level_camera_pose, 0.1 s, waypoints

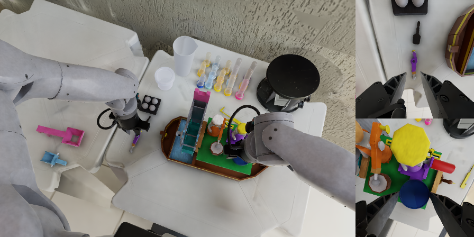R 192 716 186, 0 99 12, 100 0 -2, 60. L -164 842 291, -1 98 -19, 93 -5 -35, 30. Camera 897, 0 92 39, 100 0 0
R548679296500599512600500498060 L459711323499598481593495465030

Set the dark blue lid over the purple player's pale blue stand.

R548679297500599512600500498018 L459711323499598480594494466029
